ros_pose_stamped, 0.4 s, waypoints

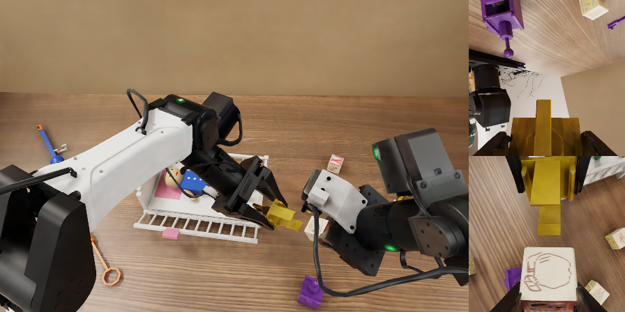R 234 -117 217, 32 43 -85, 88 -48 9, 29. L 281 -39 183, -32 -76 -57, 86 -49 17, 39. Camera 7 -5 703, 60 6 -80, 5 -100 -4
right_pose: {position: {x: 0.2344, y: -0.1173, z: 0.2170}, orientation: {x: -0.820, y: -0.502, z: -0.257, w: 0.103}}
right_gripper: {position: 0.0292}
left_pose: {position: {x: 0.2815, y: -0.0386, z: 0.1828}, orientation: {x: 0.784, y: 0.411, z: -0.358, w: 0.296}}
left_gripper: {position: 0.0394}

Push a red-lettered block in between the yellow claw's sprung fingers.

right_pose: {position: {x: 0.2411, y: -0.1088, z: 0.2236}, orientation: {x: -0.813, y: -0.507, z: -0.269, w: 0.100}}
right_gripper: {position: 0.0176}
left_pose: {position: {x: 0.2812, y: -0.0418, z: 0.1823}, orientation: {x: 0.767, y: 0.430, z: -0.379, w: 0.288}}
left_gripper: {position: 0.0274}
